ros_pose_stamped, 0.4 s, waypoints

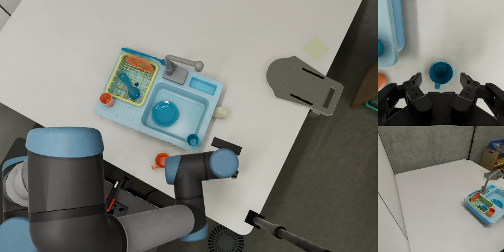R 399 -370 74, -1 1 -100, 9 -100 -1, 76. Camera 308 -313 1191, 16 8 -98, 45 -90 0
pose: {position: {x: 0.3991, y: -0.3703, z: 0.0740}, orientation: {x: -0.999, y: -0.047, z: 0.002, w: 0.003}}
gripper: {position: 0.0758}

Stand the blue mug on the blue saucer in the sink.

pose: {position: {x: 0.3984, y: -0.3700, z: 0.0439}, orientation: {x: -0.999, y: -0.047, z: 0.003, w: 0.001}}
gripper: {position: 0.0360}
